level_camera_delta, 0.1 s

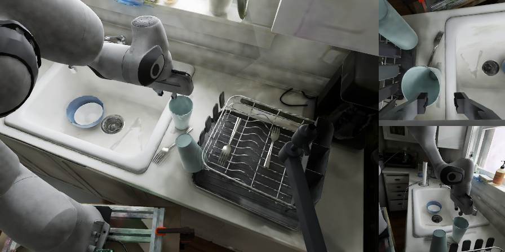R -76 680 536, 12 99 -5, -93 13 35, 39. Camera 848, 0 86 51, 100 0 0

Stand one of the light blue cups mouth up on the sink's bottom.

R505532496499500500491
